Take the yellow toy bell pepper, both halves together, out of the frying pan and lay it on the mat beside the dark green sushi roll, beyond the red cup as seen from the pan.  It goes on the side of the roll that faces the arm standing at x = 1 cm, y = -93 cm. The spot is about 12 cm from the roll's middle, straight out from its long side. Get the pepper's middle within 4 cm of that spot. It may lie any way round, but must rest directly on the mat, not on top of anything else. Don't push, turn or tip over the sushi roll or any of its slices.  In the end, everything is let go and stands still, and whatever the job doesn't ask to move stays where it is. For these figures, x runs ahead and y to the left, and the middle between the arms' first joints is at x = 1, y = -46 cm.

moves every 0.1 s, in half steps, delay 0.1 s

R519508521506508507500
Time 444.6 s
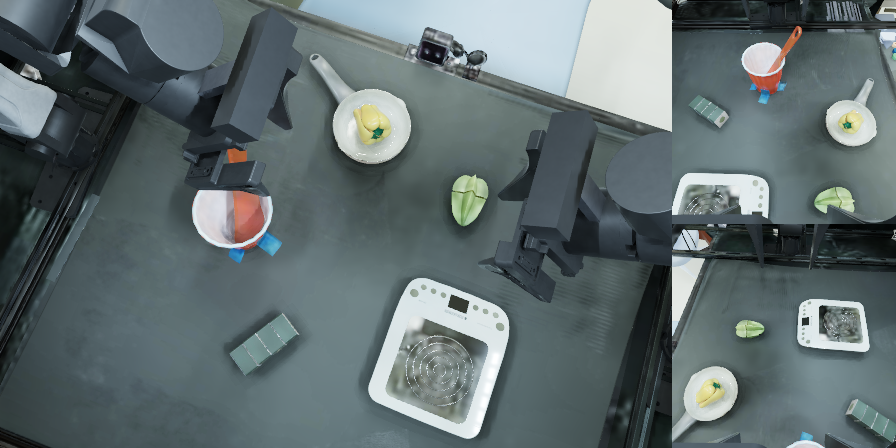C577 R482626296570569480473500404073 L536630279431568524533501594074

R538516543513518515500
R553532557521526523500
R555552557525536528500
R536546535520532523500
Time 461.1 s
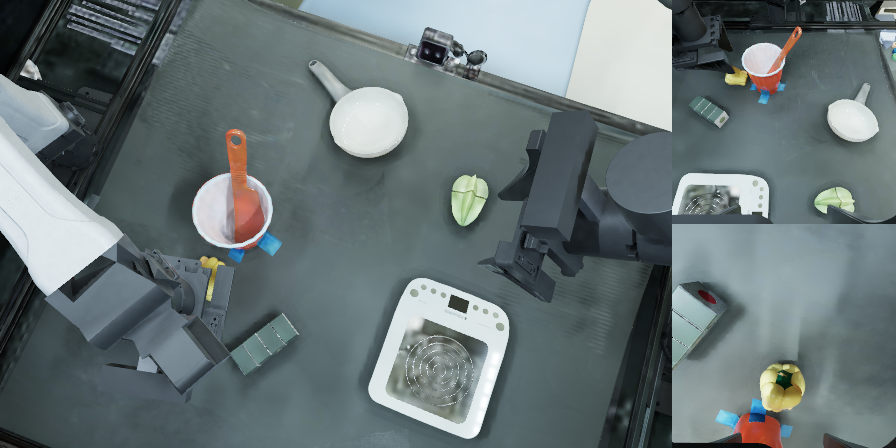C577 R451668274497600504401496514071 L536629279431568524533501594074

R509468487491500492500
R509468487491500492500
R509468487491500492500
R507470489492500494500
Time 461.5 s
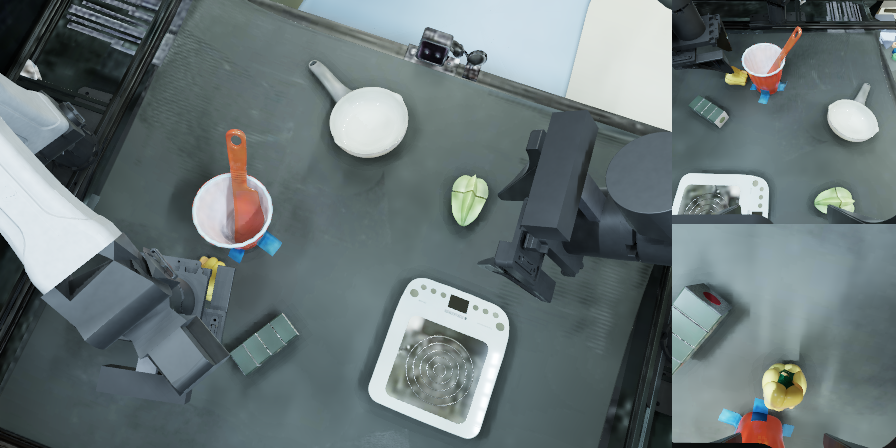C577 R451667273497600504401497514071 L536629279431568524533501594074

R506476492494500493500
R503488495
hold
hold
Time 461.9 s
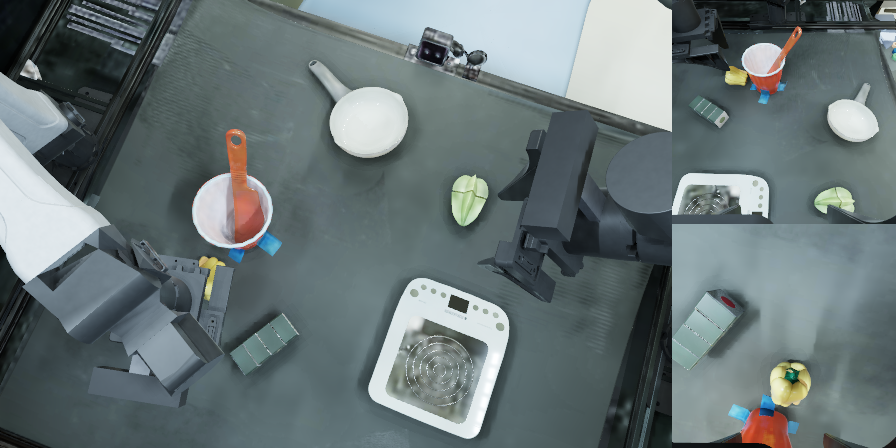C577 R452664272500600500401500514071 L536629279431568524533501594074

hold
hold
hold
hold
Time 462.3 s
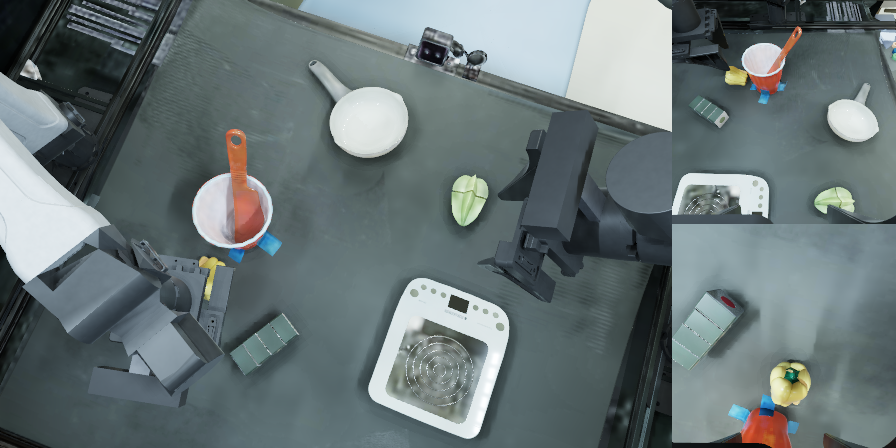C577 R452664272500600500401500514071 L536629279431568524533501594074

hold
hold
hold
hold
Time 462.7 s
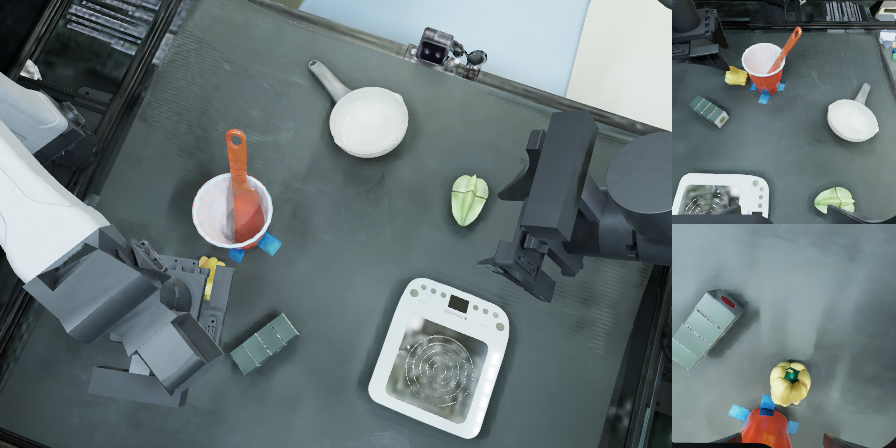C577 R452664272500600500401500514071 L536629279431568524533501594074

hold
hold
hold
hold
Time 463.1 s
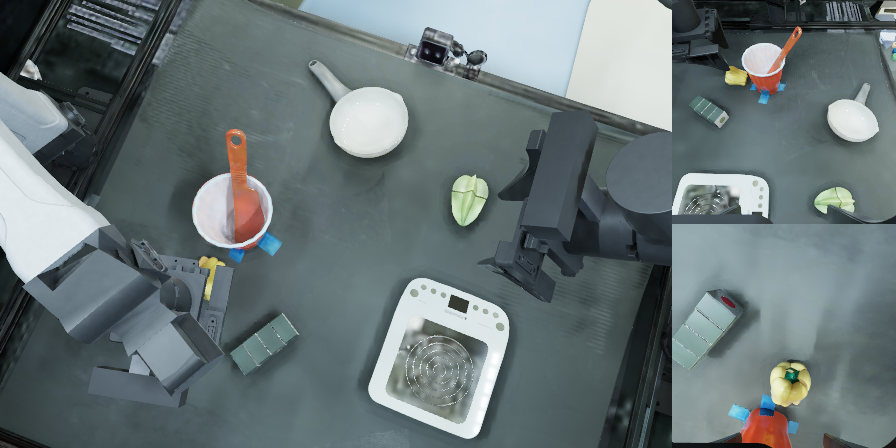C577 R452664272500600500401500514071 L536629279431568524533501594074

done
